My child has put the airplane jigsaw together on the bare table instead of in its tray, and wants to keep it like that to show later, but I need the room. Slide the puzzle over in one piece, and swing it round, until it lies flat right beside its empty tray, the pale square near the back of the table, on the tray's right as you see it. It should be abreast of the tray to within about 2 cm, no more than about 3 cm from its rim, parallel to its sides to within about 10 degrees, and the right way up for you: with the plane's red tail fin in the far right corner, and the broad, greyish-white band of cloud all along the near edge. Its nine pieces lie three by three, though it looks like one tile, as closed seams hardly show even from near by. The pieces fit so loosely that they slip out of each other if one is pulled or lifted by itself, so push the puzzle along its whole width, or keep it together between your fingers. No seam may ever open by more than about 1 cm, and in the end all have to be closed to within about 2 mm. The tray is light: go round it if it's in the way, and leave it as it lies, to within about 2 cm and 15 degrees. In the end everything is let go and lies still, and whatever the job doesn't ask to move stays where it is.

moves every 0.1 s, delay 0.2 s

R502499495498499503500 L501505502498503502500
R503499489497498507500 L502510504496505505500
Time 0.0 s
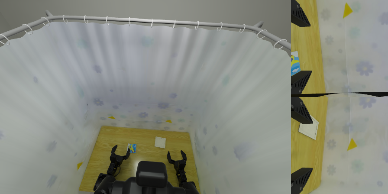C546 R577786362492528596600499509108e585755212 L460783368519526595598501481108e432760223

R504496485495496510500e525482492 L503515508494509509500e463500519
R503495483492494513500e534479493 L506518509492512511500e456501527
R492491493489490511500 L508518511490514514500
R483488502487488510500 L511516511489515514500
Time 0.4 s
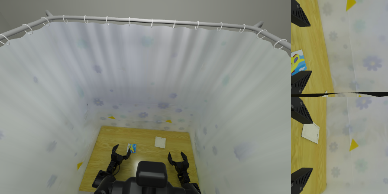C546 R577785357481533593598517514108e591753213 L462790370526536589594509468108e424761230

R470479522489486505500e544530560 L513509512489515514500
R464478536489485500500e545542594 L514508511489515515500
R458476544491484495500 L515505510489516515500
R461476550493486492500 L514505509489516514500
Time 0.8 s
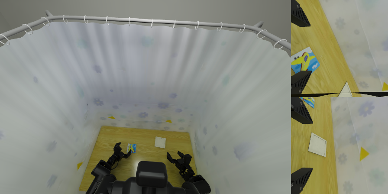C546 R566784359463547580592532524108e603757225 L465797373533555577584519450108e410761246

R458478550491486490500 L512503508489516514500
R457479550489486488500 L510505506488516514500
R459481546488486485500e513451628 L508505506488516515500
R463485542487486483500e508433615 L506506505488516515500
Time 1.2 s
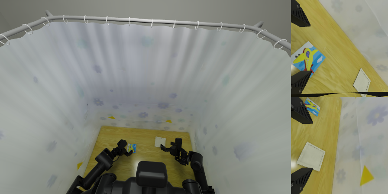C546 R550778377454565561589528536108e612763277 L471801375535576555563524426108e400757276

R476492533486489480500e496430597 L503507503489516514500
R482494527487490479500 L500508503489515514500
R489495518488491480500 L496511500488516515500
R492497509487492482500 L494511500488516515500
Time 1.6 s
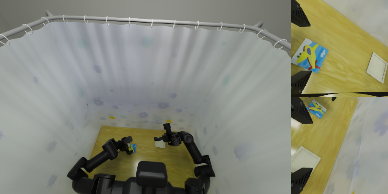C546 R539775389463585538587517546108e612744314 L474805375528590533540521411108e398747300

R501500499487494482500e480439537 L490514499489516515500
R507502493487495481500e481440529 L490515498489517515500
R515503489489496482500 L490515497490515513500
R516504486490497485500 L489513498492512511500
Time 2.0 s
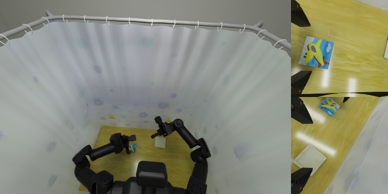C546 R537776388478596518585509552108e604725331 L471809373516598515517512402108e400737315

R515504485492498489500 L490511498494509508500
R514504487494499491500e498472504 L492509498495508506500
R510503490496499494500e500473502 L494507499496505505500
R510499496499499495500 L496505500498503503500
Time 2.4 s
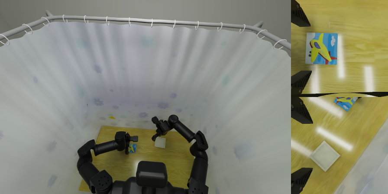C546 R542778381495600503583503555108e600712336 L468814372503600503499503400108e404732322

R506499498 L498502501
R503500499
hold
hold
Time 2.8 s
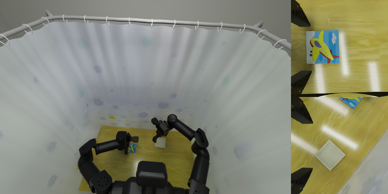C546 R544778379500600500583500556108e600706336 L467816372500600500495500400108e406731324

hold
L503504501500500501492
L506507502500500501492
L507506501500500500493
L503506500
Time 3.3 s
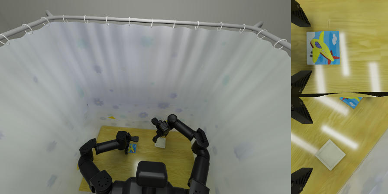C546 R544778379500600500583500556108e600706336 L468817373499600501495501400104e406731325

L501508500
L502505500
L502504500
L503505501
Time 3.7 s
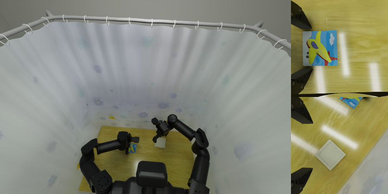C546 R544778379500600500583500556108e600706336 L468819373499600500495500400100e407732325

L502503500
L502499500
L502498499500501500491
L502497500500501500491
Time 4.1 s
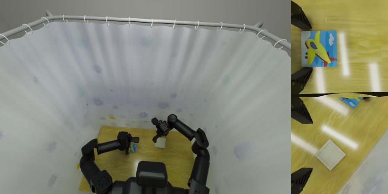C546 R544778379500600500583500556108e600706336 L468820373499600501495501400100e408733325

L501497500500500499488
L501498499500500500492
L501499499500500500490
L501500499500500500492
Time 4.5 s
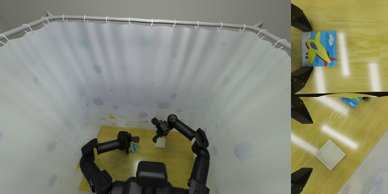C546 R544778379500600500583500556108e600706336 L469818373500600501495501400091e408733325

L501501499500500500494
hold
hold
hold
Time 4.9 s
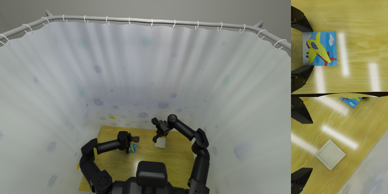C546 R544778379500600500583500556108e600706336 L469818373499600501495501400087e408732325

L500501499500500500506
hold
L501502499
L501502499
L501500499500502500500
L502499499500503500500
L503499500500505500500
L504500500500507500500
L506500501500509500500
L506500501500510500500
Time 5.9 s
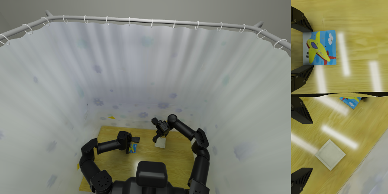C546 R544778379500600500583500556108e600706336 L470818373500600501490501401086e408732326

L508500501500512500500
L509500501500513500500
L510500501500513500500
L509500500500513500500
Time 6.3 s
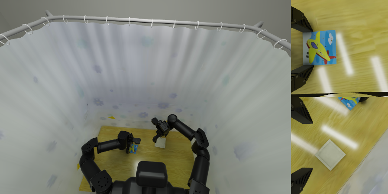C546 R544778379500600500583500556108e600706336 L473818373500600501472501404086e408730327

L509500499500512500500
L509500499500511500500
L511500497500509500500
L511501496500506500500
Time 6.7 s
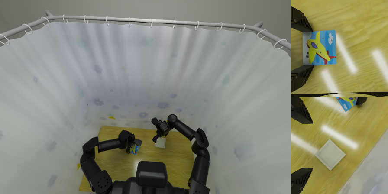C546 R544778379500600500583500556108e600706336 L476818373500600501456501410086e409730328

L513501493500503500500
L515501491
L516501489
L514501489
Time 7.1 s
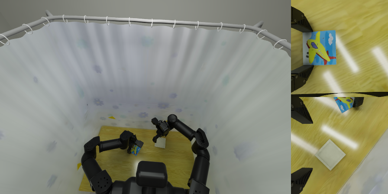C546 R544778379500600500583500556108e600706336 L480818371500600501452501412086e411730329

L514501489
L514501489
L515501489
L514500489
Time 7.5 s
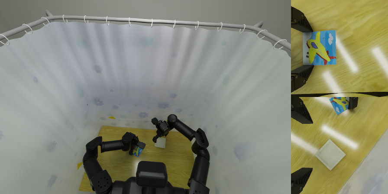C546 R544778379500600500583500556108e600706336 L485818367500600501452501412086e413732330

L514501489
L514501490
L514501490
L514500490
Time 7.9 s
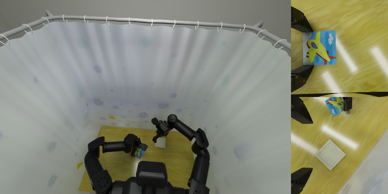C546 R544778379500600500583500556108e600706336 L489818364500600501452501412086e416733332

L513500489
L514501489
L513501490
L513501490
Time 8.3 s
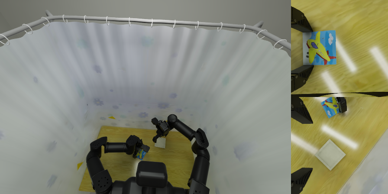C546 R544778379500600500583500556108e600706336 L494818361500600501452501412086e419734333

L513501490
L514501489
L514500489
L514500490
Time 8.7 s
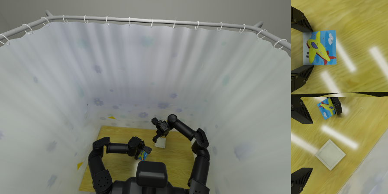C546 R544778379500600500583500556108e600706336 L498818358500600501452501412086e422736334

L513500491
L511501492
L509501493
L508501494
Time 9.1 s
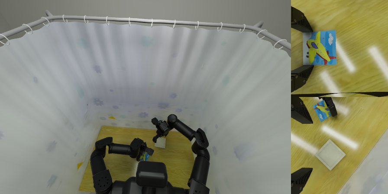C546 R544778379500600500583500556108e600706336 L502818355500600501452501412086e426737335

L508500494
L507500495
L506500495
L505501495
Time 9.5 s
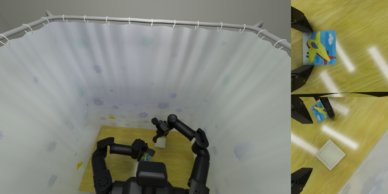C546 R544778379500600500583500556108e600706336 L505817354500600501452501412086e428737336

L504502496
L503502497
L502501498
L501501499
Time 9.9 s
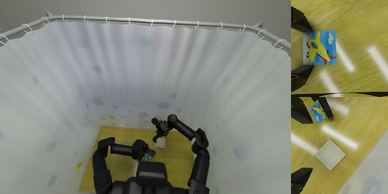C546 R544778379500600500583500556108e600706336 L506818353500600501452501413086e429738336

L501501499
L501501499
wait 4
L501501499499501500514
L501501499499501500512
L500500499500500500509
hold
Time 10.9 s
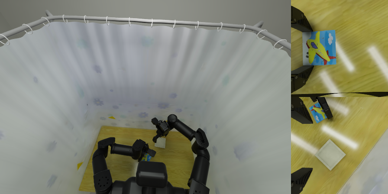C546 R544778379500600500583500556108e600706336 L506818353500600501451501413090e429738336

hold
hold
hold
L500498500
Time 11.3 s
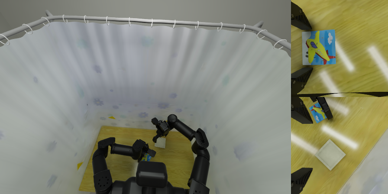C546 R544778379500600500583500556108e600706336 L506818352500600501451500413097e428737336

L500495500
L493485503500502500500
Re499485500 L487477506500505500500
R494503494501500497500e495479502 L470476513501511500500
R492503490502499492500 L458478517501517500500
R480512475502497490500 L449484520501518500500
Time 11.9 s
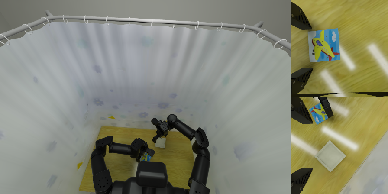C546 R544778379501600501584498555108e599703337 L501811354500600500443500418097e422733335

R474517469504495489500 L450488520500518500500
R469526463506491493500e481493505 L449491520500517500500
R467532463507488497500e482498504 L449492521501517500500
R469538468505484501500 L449492521501517500500
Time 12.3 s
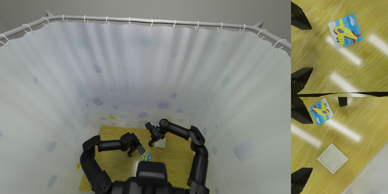C546 R534784369514599507579484559108e594701339 L481807361500600499422500438097e407724328

R467543470503482506500 L450492522501517500500
R467547473498483507500 L456492520502514500500
R464547474493483507500 L461492518502512500500
R467541481491485505500 L471492514501509500500
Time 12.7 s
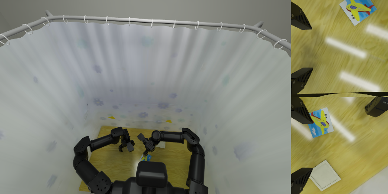C546 R523797360509598517567482572108e589706340 L465805367500600499410500457097e400720322

R472535485490488503500 L478493512501506500500
R477526490492492501500 L489495508501503500500
R481521492493494500500e475518497 L495497505
R487514494495496500500e482515497 L499498503
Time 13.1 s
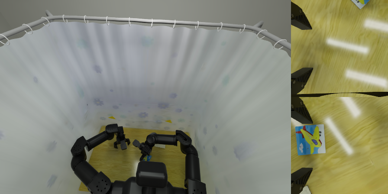C546 R511812354500600507552494585108e580716340 L454803371500600500405500469097e398719321

R490510493495498501500 L500498503
R495505496497498501500 L500498503
R498502499 L499498502
R499501499 L499498502
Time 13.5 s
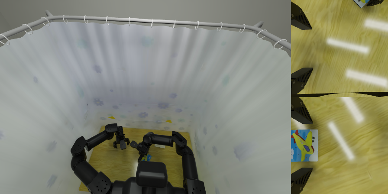C546 R507817353500600501548499588108e573720340 L454803371500600500405500469097e398718321

R499502498
R499502498
R499502498
R499501499
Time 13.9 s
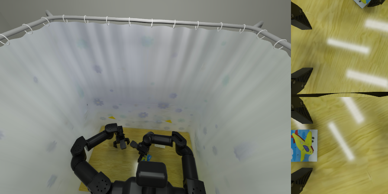C546 R506817352500600501547500588108e573720340 L454802372500600501405500469097e398718321

hold
hold
hold
hold
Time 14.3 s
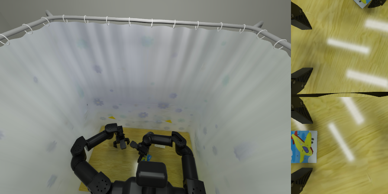C546 R506817352499600500547500588108e572721340 L454802372500600501405500469097e398718321

R500504502500500500493
R501508503500501500493
R501509501500501499494
R501508498
R500507498
R500507499
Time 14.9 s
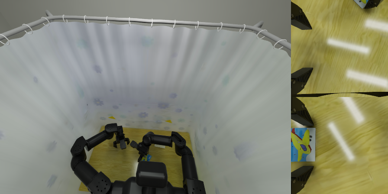C546 R506820353500600501548499588101e572721340 L454802372500600501405500469097e398718321

R500503498499500500495
R500499498499500500495
R500498498500500500491
R500498498500500500492
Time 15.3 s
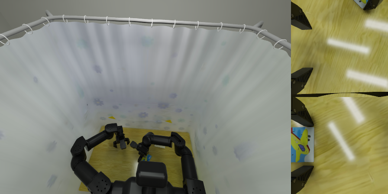C546 R506821353500600501548499588099e571722340 L454802372500600501405500469097e398718321

R500498499500499500490
R501498499500500500492
R501499499500500500490
R501500499499500500492
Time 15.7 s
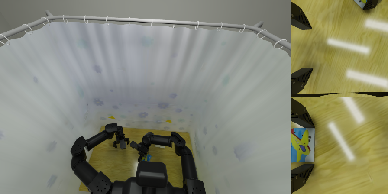C546 R506820353500600501548499588093e572722340 L454802372500600501405500469097e398718321

R501501500499500500494
hold
R501502499
R501502499
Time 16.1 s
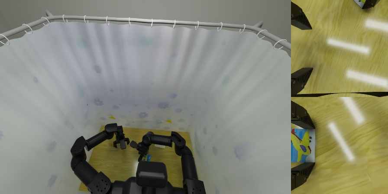C546 R506819353500600500547500588087e572721340 L454802372500600501405500469097e398718321

R501502499500500500507
R501502499
R501502499
R501502499
R502501498
R503499496500498500500
R506499494500496500500
R507500493500495500500
R509500493500493500500
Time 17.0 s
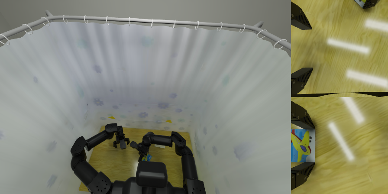C546 R507819353500600501546500589086e573721340 L454802372500600501405500469097e398718321

R510500491499492500500
R512500490499491500500
R512500490500490500500
R513500489500489500500
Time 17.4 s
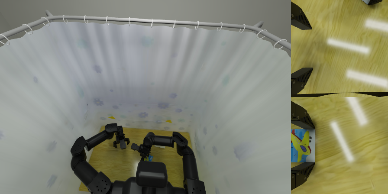C546 R510819350500600501535500594086e576721340 L454802372500600501405500469097e398718321

R513500489499489500500
R514500490499490500500e511490501
R514500491500490500500e512487502
R517500492500489499500
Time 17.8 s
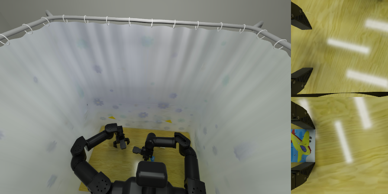C546 R514819347499600500523500597086e580721339 L454802372500600501405500469097e398718321

R517500493500490499500
R517500493500490500500
R516500493500489500500e513485501
R517499493500490499500e511482501
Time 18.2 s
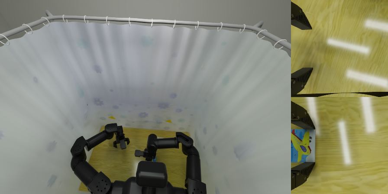C546 R520819344499600501508499600086e585717340 L454802372500600501405500469097e398718321

R519499495500490499500
R517500497500490500500
R516500496500490500500
R516500496500490500500
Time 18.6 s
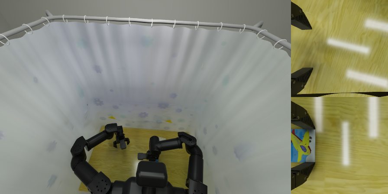C546 R526819342499600500494500600086e589712339 L454802372500600501405500469097e398718321

R516500497500490499500e511484498
R517500497500491499500e510484498
R517500498500491499500
R517500499500491500500
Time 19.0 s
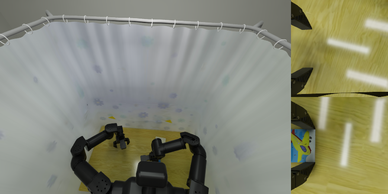C546 R531819340499600500478499598086e595707338 L454802372500600501405500469097e398718321

R516500499500491500500
R516500499500492499500
R515500499500493499500
R514500500500493499500
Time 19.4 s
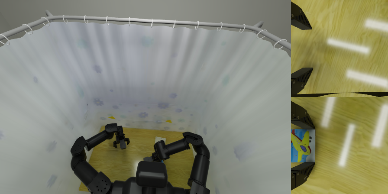C546 R537819340499600500466499594086e599701337 L454802372500600501405500469097e398718321

R514500500499492499500
R514500501499493500500
R514500501500493500500
R514500501500493500500
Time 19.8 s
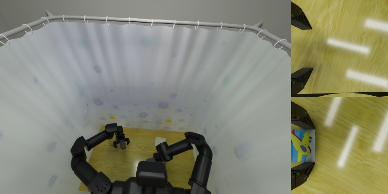C546 R541819341499600500456500590086e602697335 L454802372500600501405500469097e398718321

R513500500500493499500
R513500502500494499500
R510500501500495500500
R509500501500496500500
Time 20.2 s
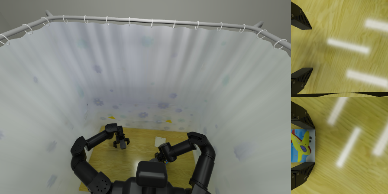C546 R545819341500600500447500585086e605693334 L454802372500600501405500469097e398718321

R508500500500496500500
R508500500500496500500
R507500500499497499500
R505500500499498499500
